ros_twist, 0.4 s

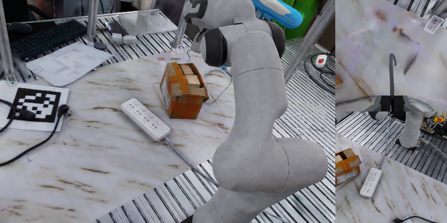R 641 -440 129, 0 0 -100, 42 -91 0, 3. Camera -90 470 815, 47 -54 -69, -56 -79 24

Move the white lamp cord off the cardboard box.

twist: {linear: {x: 0.000, y: 0.001, z: 0.000}, angular: {x: 0.00, y: 0.00, z: 0.00}}
gripper: {position: 0.000}
